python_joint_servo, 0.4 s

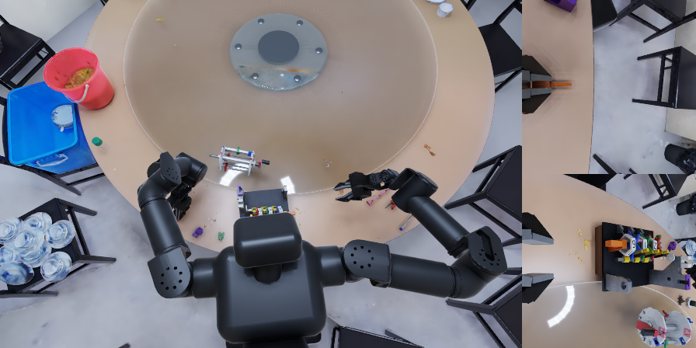R joints -85 -106 106 -124 -32 0 60, 259 -312 221, 0 64 -76, 100 0 0, 33. L joints -90 23 -153 -66 -65 -70 6, 272 387 19, -53 31 -79, 51 86 0, 8. Camera 10 4 1258, 33 -1 -94, -9 -100 -2
right.servo_j([-1.483, -1.849, 1.857, -2.165, -0.562, -0.006, 1.049])
right.gripper.move(0.033)
left.servo_j([-1.564, 0.401, -2.674, -1.149, -1.134, -1.214, 0.102])
left.gripper.move(0.008)

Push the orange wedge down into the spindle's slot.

right.gripper.move(0.034)
left.servo_j([-1.594, 0.411, -2.673, -1.188, -1.122, -1.221, 0.080])
left.gripper.move(0.000)
